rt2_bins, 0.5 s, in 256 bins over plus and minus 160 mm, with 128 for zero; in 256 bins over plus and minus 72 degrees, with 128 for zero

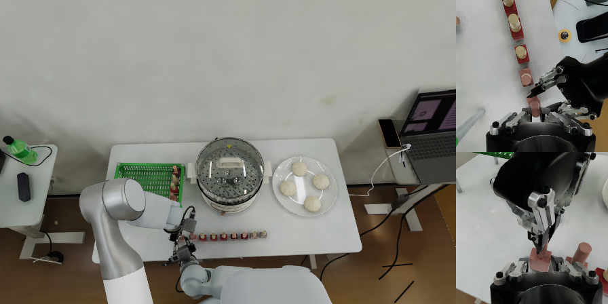R 380 218 29, 66 27 -70, 38 -93 0, 36. L 384 218 71, 0 0 -100, -97 26 0, 15. Camera 76 37 1348, 49 -3 -87, -3 -100 1

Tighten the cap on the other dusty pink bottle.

0 128 128 127 128 128 128 112 128 128 128 128 128 128 152
